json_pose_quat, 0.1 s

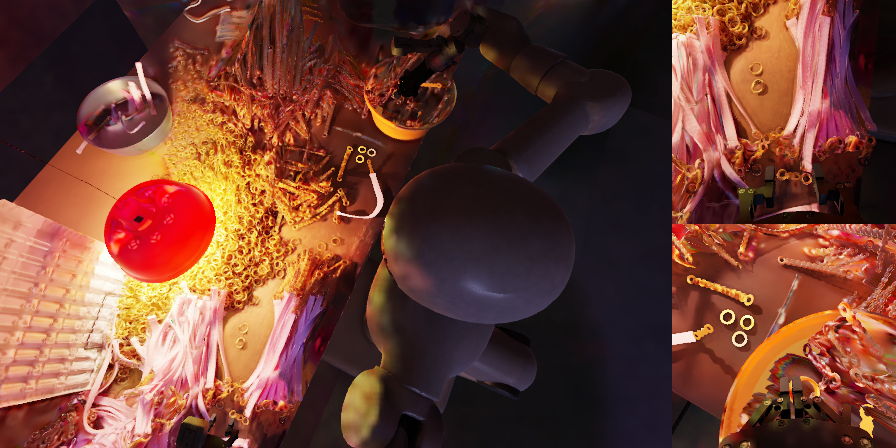R 269 -586 186, 48 29 -82, 52 -85 1, 3. L 277 417 183, 14 -56 -82, -97 -25 0, 35. Camera 123 155 1014, 15 -31 -94, -90 -44 0
{"right": {"position": [0.269, -0.586, 0.186], "rotation": [0.078, -0.919, -0.261, -0.286], "gripper": 0.003}, "left": {"position": [0.277, 0.417, 0.183], "rotation": [0.185, 0.755, -0.583, 0.238], "gripper": 0.035}}

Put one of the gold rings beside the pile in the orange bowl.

{"right": {"position": [0.264, -0.602, 0.177], "rotation": [0.076, -0.922, -0.252, -0.283], "gripper": 0.000}}
